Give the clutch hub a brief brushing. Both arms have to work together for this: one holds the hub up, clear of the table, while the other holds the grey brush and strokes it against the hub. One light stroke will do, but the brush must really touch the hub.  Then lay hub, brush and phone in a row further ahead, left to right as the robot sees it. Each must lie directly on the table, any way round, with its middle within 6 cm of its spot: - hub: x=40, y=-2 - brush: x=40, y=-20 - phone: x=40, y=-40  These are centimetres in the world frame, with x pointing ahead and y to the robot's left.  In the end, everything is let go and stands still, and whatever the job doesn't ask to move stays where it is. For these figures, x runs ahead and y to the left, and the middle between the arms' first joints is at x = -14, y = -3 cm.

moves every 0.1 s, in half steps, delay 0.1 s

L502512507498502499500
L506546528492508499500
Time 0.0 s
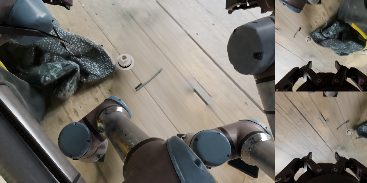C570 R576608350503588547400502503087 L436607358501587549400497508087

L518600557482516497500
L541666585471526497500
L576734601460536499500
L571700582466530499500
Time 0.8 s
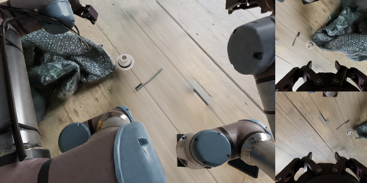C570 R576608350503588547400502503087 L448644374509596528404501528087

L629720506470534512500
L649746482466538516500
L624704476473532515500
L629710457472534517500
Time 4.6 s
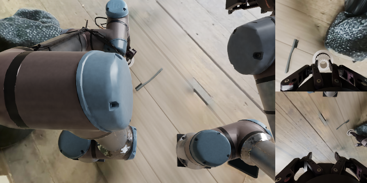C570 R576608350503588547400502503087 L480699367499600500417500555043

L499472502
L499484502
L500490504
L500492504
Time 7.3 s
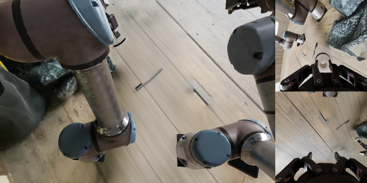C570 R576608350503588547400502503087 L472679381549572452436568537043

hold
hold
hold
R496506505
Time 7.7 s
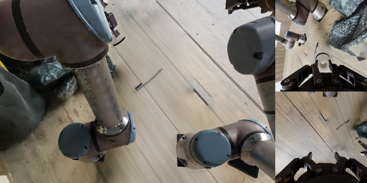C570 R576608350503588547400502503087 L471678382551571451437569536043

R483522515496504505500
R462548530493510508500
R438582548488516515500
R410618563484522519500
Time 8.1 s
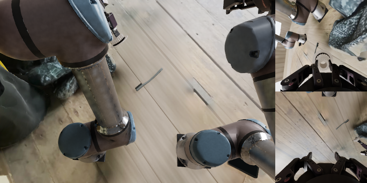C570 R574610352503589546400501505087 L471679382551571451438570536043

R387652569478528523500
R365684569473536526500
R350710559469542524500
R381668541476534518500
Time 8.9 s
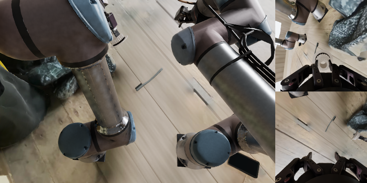C570 R546650365497596528406487533087 L471679382551571451438570536043

R393686471471540508500
R400688454472542506500
R402696438471544503500
R409696425470546501500
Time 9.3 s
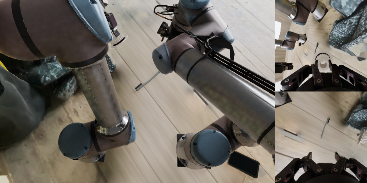C570 R532673362496599516414489550087 L471679382551571451438570536043

R422682420473544498500
R438658422476540495500
R454628430481532494500
R470594445486524497500
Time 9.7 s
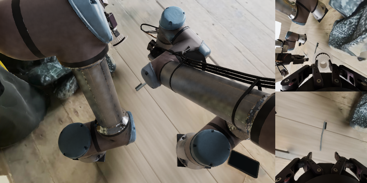C570 R522695353498600505425495566087 L471679382551571451438570536043

R482560463491516496500
R492534477494508498500
R496518488
R498510495
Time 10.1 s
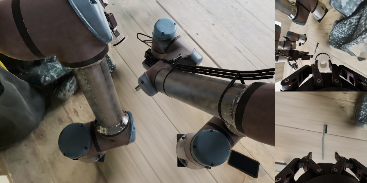C570 R520704348500600500430500571087 L471679382551571451438570536043

R499504497
hold
hold
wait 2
R500510500500500500480
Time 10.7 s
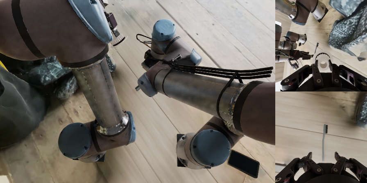C570 R519704347500600500430500572087 L471679382551571451438570536043

R498520499500500500480
R496530500500500500460
R496536500500500500461
R496536500500500500460
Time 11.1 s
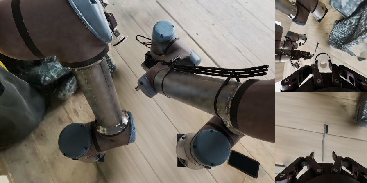C570 R519706347500600500430500572069 L471679382551571451438570536043

R497534501500500500461
R500530500500500500475
R500524500500500500481
R500518500500500500494
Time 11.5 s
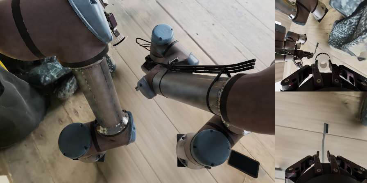C570 R519711347500600500430501572031 L471679382551571451438570536043

R500514500
R500508500500500500472
R499504502500500500472
R499500502502500501472
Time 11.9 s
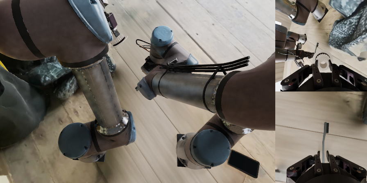C570 R519712347501600500430501572027 L471679382551571451438570536043

hold
R499498502502500501487
R500496500500500500488
R500450500500500500488
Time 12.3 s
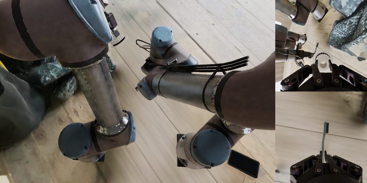C570 R519713347500600500430500572011 L471679382551571451438570536043

R500404500500500500488
R499406502
R499424502
R499452502
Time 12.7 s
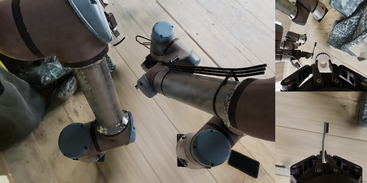C570 R519705347501600500430501572011 L471679382551571451438570536043

R499474502
R499488502
R499494502
hold
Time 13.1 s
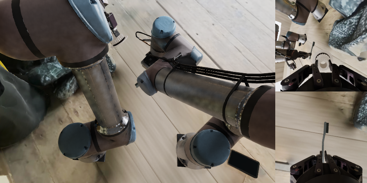C570 R519700347500600500430500572011 L471679382551571451438570536043

hold
R500504500
R500504500
R500504500
R501504498
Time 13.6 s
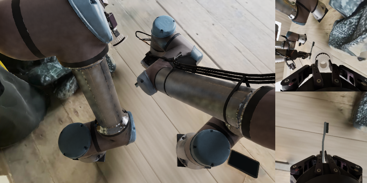C570 R519700347500600500430500572011 L471679382551571451438570536043

R503504499
hold
hold
hold
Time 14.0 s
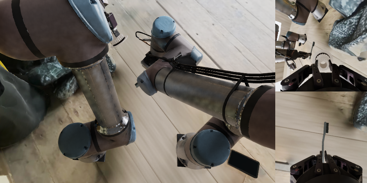C570 R519701347500600500430500572011 L471679382551571451438570536043

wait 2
R497500503501500503490
R488500515504500506490
R475500531509500510490
R461502549515498517490
R449500570522498521490
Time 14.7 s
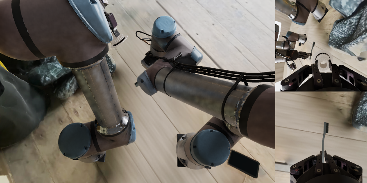C570 R518701349498600502430498572011 L471679382551571451438570536043

R438498587528498528490
R430492601532498532490
R423486612537498536490
R424480616543498538490
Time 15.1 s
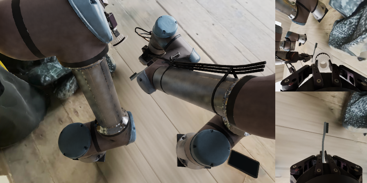C570 R511701358488599512431483570011 L471679382551571451438570536043

R425472619545498539490
R430466616547498538490
R439460609547498538490
R448456600546496536490
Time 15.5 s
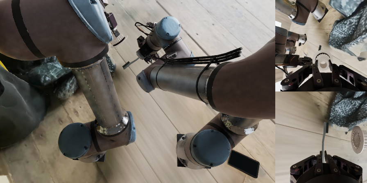C570 R502698372472592529435460564011 L471679382551571451438570536043

R456454590545496533490
R465454577540498529490
R474458565535498525490
R480464550529498520490
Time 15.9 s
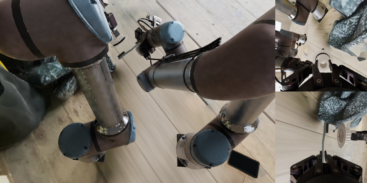C570 R496693384460580545441440554011 L471679382551571451438570536043

R486472535522498515490
R491482522515498510490
R495488513508500507490
R497494507
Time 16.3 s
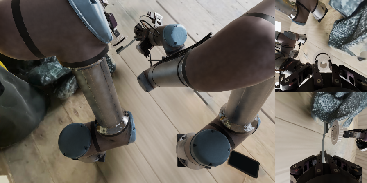C570 R495690388454572552445431547011 L471679382551571451438570536043

R499496504
hold
hold
hold
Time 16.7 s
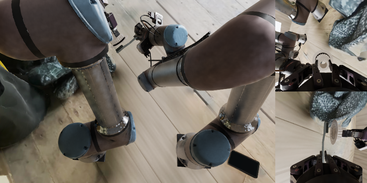C570 R494689389453571553446430547011 L471679382551571451438570536043

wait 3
R497496503
R493492506
R490488509
R487484510
R489484511
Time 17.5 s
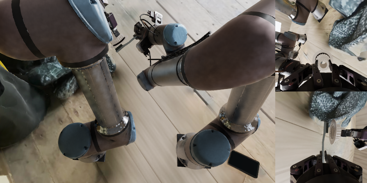C570 R494688390453571553446430547011 L471679382551571451438570536043

R492486510
R494488510
R497488512
R503490514
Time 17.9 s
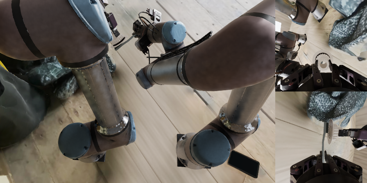C570 R493687391453571553446430547011 L471679382551571451438570536043

R510490517
R514492519
R516494519
R517494517
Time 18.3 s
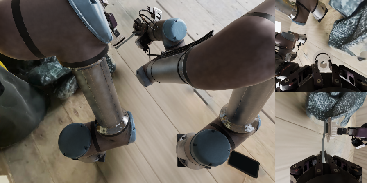C570 R493686393453571553446430547011 L471679382551571451438570536043

R516496515
R514498514
R514498514
R513498511
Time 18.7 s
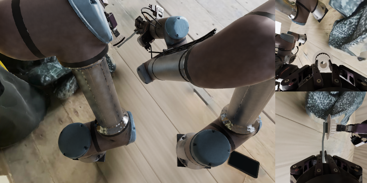C570 R495685395453571553446430547011 L471679382551571451438570536043

R513498511
R511500511
R508500507
R508500507
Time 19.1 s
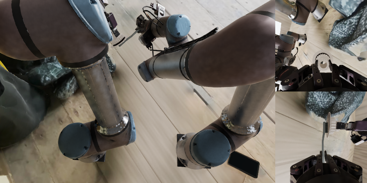C570 R497685396453571553446430547011 L471679382551571451438570536043

R508500507
R508500507
R508500507
R506500507
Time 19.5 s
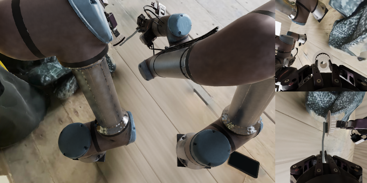C570 R498685397453571553446430547011 L471679382551571451438570536043

R507500505
R507500505
R507500505
R505500504
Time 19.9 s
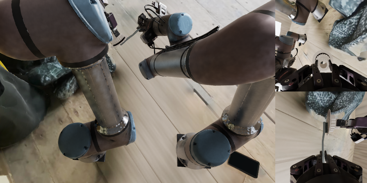C570 R498685398453571553446430547011 L471679382551571451438570536043

R505500504
R505500504
R507500505
R506500507
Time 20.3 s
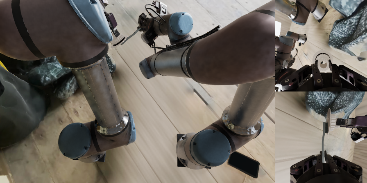C570 R499685398453571553446430547011 L471679382551571451438570536043

R506500507
R505500504
R503500503
hold
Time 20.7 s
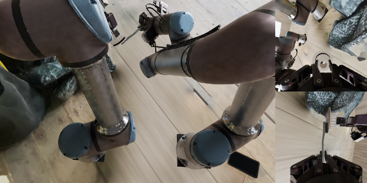C570 R500685399453571553446430547011 L471679382551571451438570536043

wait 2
R506504502499500497490
R518514509497500492490
R538528517491502486490
R562544527484504476490
R591560532478506470490
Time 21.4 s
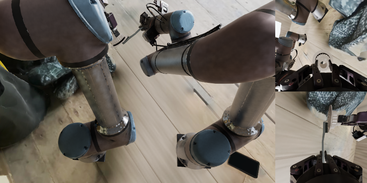C570 R502686400455573552445432548011 L471679382551571451438570536043

R616572533470506462490
R639578529463506457490
R658578520458504455490
R673574508452504453490
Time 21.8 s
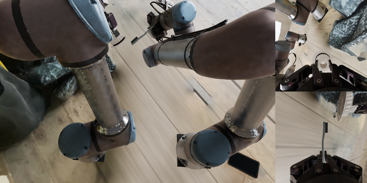C570 R514694404468584544437447556011 L471679382551571451438570536043

R681566494449502456490
R680556479448500458490
R674544468448500462490
R663532459451498467490
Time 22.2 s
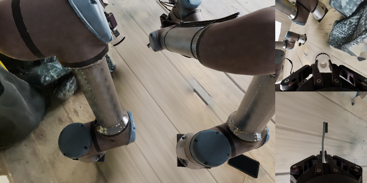C570 R535702405486596525430472566011 L471679382551571451438570536043

R642520455455498473490
R618512457461498480490
R587506466471498486490
R555504476480498490490
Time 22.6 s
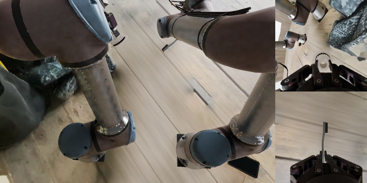C570 R553705400497600507427493568011 L471679382551571451438570536043

R532502485489498496490
R516502491494500498490
R509500495
R503500497
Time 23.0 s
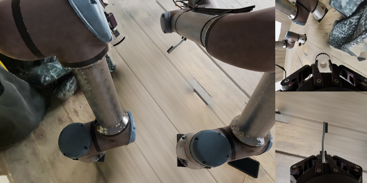C570 R558706398500600500427500568011 L471679382551571451438570536043

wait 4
R500510500
R500520500
R499528502
R500536500
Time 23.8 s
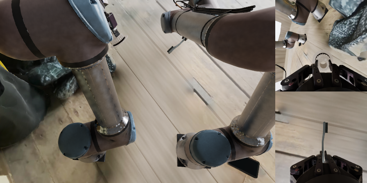C570 R559706398500600500427500568011 L471679382551571451438570536043

R500534500
R500530500
R501522498
R501516498
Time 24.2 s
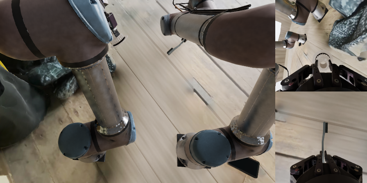C570 R558710398500600500427500568011 L471679382551571451438570536043

R501510498500500500528
R501506498500500500528
R501504498500500500528
R501502498498500499528
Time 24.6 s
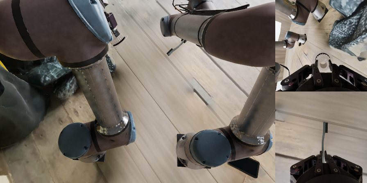C570 R559711398500600500427500568017 L471679382551571451438570536043

R500454500498500499540
R500404500500500500540
R499404502500500500540
R499420502502500501540
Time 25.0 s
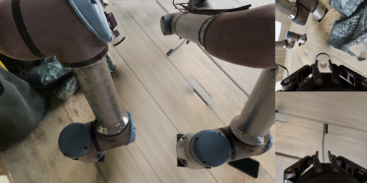C570 R559708397500600499427501568047 L471679382551571451438570536043

R499450502500500500533
R499472502500500500519
R499484502500500500508
R499488502500500500507
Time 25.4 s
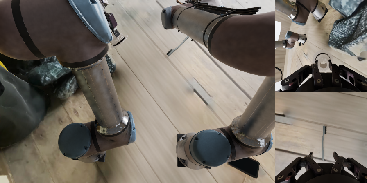C570 R559701397500600499427501568083 L471679382551571451438570536043

R499492502
R499496502
hold
hold
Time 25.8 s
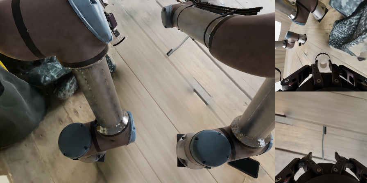C570 R559699398500600499427501568087 L471679382551571451438570536043

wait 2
R510500496
R540498486500502500500
R585492465496506499500
R640486439494512500500
R692480406491516501500
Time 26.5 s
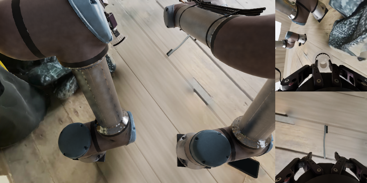C570 R563699396500600499428501569087 L471679382551571451438570536043

R738474366488522502500
R694480385490518503500
R712476352488520504500
R723474311487524506500
